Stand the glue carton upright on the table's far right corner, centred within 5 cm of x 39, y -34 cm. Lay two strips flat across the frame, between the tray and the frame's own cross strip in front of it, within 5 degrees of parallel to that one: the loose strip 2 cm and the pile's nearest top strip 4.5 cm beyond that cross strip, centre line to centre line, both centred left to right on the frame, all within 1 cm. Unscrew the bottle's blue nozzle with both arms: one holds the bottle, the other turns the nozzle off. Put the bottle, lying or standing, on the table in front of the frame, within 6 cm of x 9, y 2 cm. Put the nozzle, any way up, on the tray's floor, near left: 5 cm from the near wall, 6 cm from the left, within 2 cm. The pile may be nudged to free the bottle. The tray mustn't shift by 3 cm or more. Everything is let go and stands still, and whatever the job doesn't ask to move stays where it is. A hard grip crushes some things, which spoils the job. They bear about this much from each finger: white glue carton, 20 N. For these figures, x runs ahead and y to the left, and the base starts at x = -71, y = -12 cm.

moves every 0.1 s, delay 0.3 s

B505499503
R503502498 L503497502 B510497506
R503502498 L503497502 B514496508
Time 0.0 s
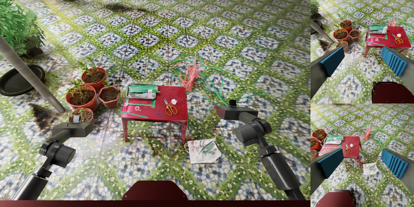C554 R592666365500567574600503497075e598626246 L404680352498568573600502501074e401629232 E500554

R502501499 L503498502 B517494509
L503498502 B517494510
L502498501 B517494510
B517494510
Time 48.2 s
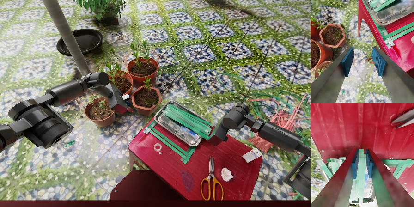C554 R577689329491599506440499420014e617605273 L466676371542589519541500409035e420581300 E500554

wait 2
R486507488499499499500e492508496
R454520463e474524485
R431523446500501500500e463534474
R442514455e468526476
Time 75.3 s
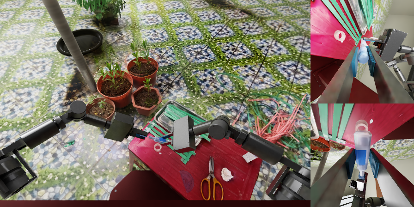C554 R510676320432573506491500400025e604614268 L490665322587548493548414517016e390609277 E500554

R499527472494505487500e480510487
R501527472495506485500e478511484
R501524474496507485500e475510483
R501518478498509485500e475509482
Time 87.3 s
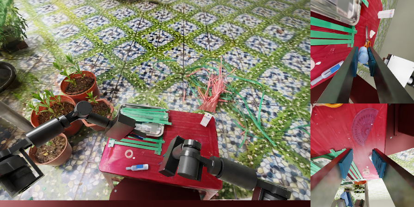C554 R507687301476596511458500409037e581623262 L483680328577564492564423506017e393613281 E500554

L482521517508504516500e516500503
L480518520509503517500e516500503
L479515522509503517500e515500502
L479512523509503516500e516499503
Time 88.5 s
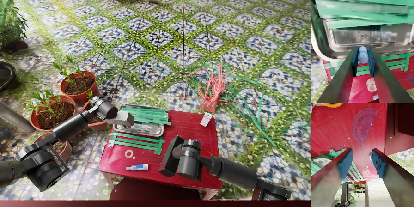C554 R507687301476596511458500409037e581623262 L457694354518597519597486479017e412612284 E500554

L493495510503500506500e506498502
L496497505502500503500e504499501
L499498502e501501499
hold
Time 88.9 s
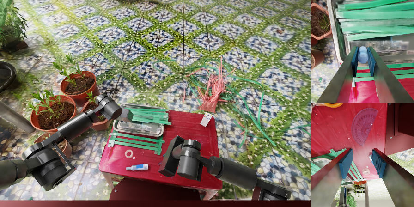C554 R507687301476596511458500409037e581623262 L452692360506596525598499478017e415611285 E500554

hold
hold
hold
L500502500
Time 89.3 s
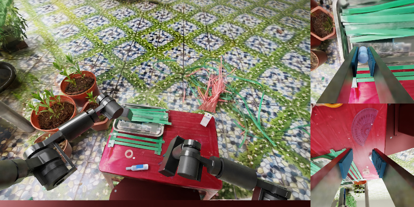C554 R507687301476596511458500409037e581623262 L452691361506596527598500479017e416611285 E500554

L500504500
L500504500
L500504501
L500504501e496496505
L500503500e495496506
L500503500
L500504501
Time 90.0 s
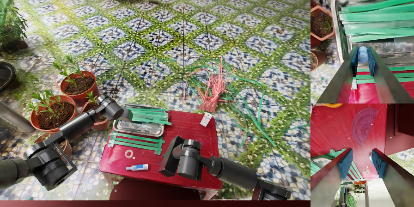C554 R507687301476596511458500409037e581623262 L452693361506596527598500478017e415611285 E500554

L500504501
L500503500
L500503500
L500504500e497496505
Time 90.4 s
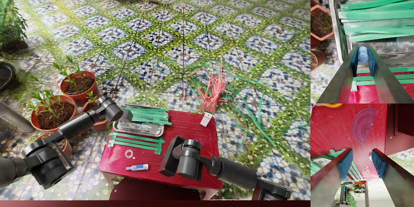C554 R507687301476596511458500409037e581623262 L451695361506596527598500479017e415610286 E500554

L500504500e497495506
L499503501
L500503501
L500504500
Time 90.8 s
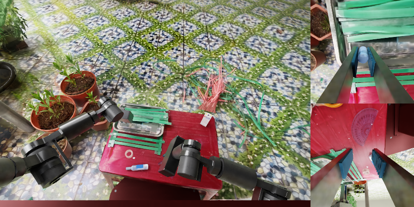C554 R507687301476596511458500409037e581623262 L452696361506596527598500478017e414610287 E500554

L500504500
L500504500
L501504500
L500504501e499495505
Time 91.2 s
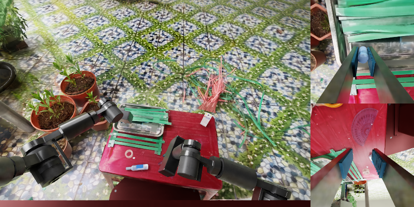C554 R507687301476596511458500409037e581623262 L451698361506596527598500479017e414609288 E500554

L500503501e498495506
L500503501
L500504500
L500504500
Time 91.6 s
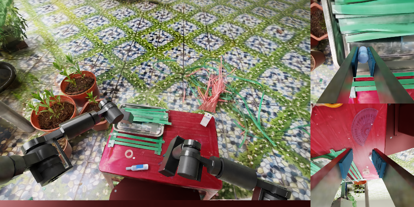C554 R507687301476596511458500409037e581623262 L452700361506596527598500478017e414608288 E500554

L500503500
L500503500
L500503501
L500503501
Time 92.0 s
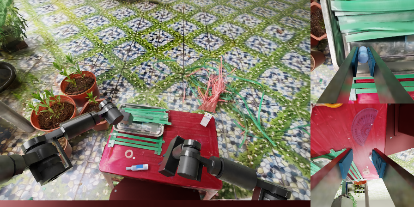C554 R507687301476596511458500409037e581623262 L451701361506596527598500479017e415608289 E500554

L500503500
L500502500
L501503500
L501504500
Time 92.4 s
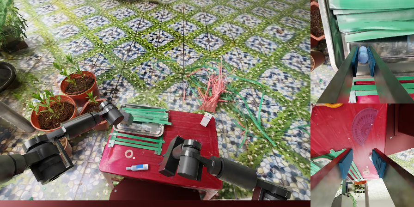C554 R507687301476596511458500409037e581623262 L451703361506596527598500479017e416607289 E500554

L500502500
L500502500
L500504500
L500503500
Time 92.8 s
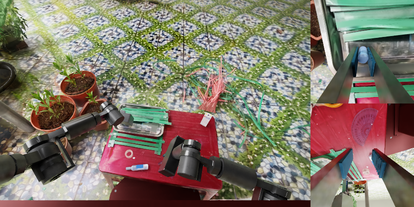C554 R507687301476596511458500409037e581623262 L452704361506596526598500479017e416607289 E500554

L500503500
L500503500
L500500500
L500500500
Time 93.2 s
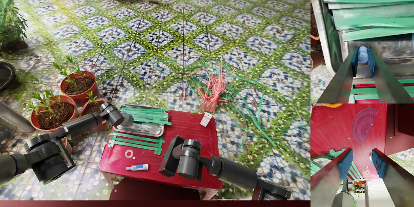C554 R507687301476596511458500409037e581623262 L452705361506596527598500479017e417607289 E500554

hold
hold
L500500500500500500514
L500500500500500500513
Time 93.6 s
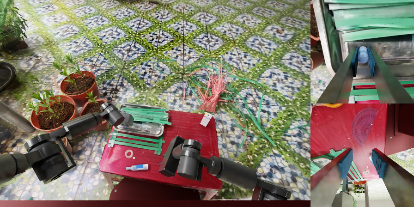C554 R507687301476596511458500409037e581623262 L451705361506596527598500479017e417607289 E500554

hold
hold
hold
hold
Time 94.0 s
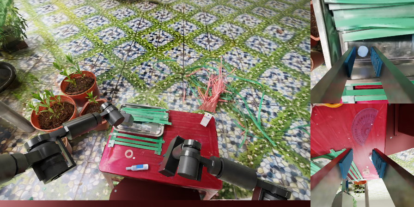C554 R507687301476596511458500409037e581623262 L451705361506596527598500479029e417607289 E500554

L500485500
L500470500
L498462487
L497457475
L496478483
